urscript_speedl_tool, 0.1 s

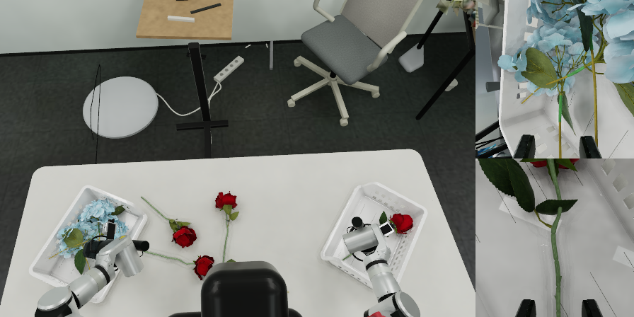R 504 1338 320, 38 91 15, 46 -4 -88, 36. L -532 1275 279, -72 66 21, 67 74 -2, 35. Camera 1417, 0 89 46, 100 0 0

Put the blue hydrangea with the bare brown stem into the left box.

speedl(in_tool([0.014, 0.008, -0.050, 0.00, 0.00, 0.00]), a=5) # right
rq_move(152) # right
speedl(in_tool([0.000, 0.000, 0.000, 0.00, 0.00, 0.00]), a=5) # left
rq_move(153) # left
